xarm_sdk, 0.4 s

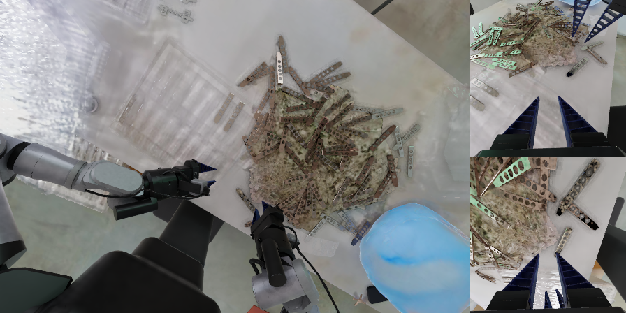R 250 -166 94, 13 7 -99, -99 4 -13, 37. L 253 26 74, 37 -67 -64, -88 -48 0, 42. Camera 449 70 756, -15 -10 -98, 54 -84 0
right.set_servo_cartesian([250.3, -166.4, 94.3, -172.8, 4.1, -91.8])
right.set_gripper_position(300)
left.set_servo_cartesian([253.1, 26.4, 73.7, -179.9, -50.0, -61.7])
left.set_gripper_position(341)

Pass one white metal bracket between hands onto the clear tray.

right.set_servo_cartesian([227.4, -156.8, 85.5, -176.5, 7.8, -102.0])
right.set_gripper_position(297)
left.set_servo_cartesian([250.8, 24.8, 74.4, -180.1, -50.2, -62.3])
left.set_gripper_position(342)
